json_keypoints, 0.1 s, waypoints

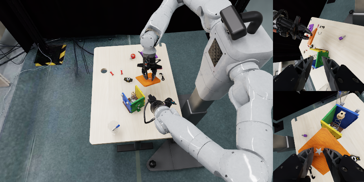R 294 -144 159, -1 43 -90, 92 -34 -17, 30. L 309 44 217, 12 -73 -68, -48 55 -68, 25. Camera 428 470 1071, -4 -50 -86, -100 9 0
{"right": {"points": [295.0, -196.2, 267.7, 271.0, -136.0, 163.7, 317.1, -152.9, 155.2]}, "left": {"points": [295.4, 131.5, 298.4, 298.4, 56.8, 201.9, 320.5, 31.7, 232.7]}}

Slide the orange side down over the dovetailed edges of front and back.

{"right": {"points": [286.9, -161.3, 292.1, 278.5, -91.4, 194.4, 295.6, -100.0, 188.8]}, "left": {"points": [294.0, 131.6, 325.1, 296.2, 59.8, 226.3, 310.3, 30.3, 258.8]}}
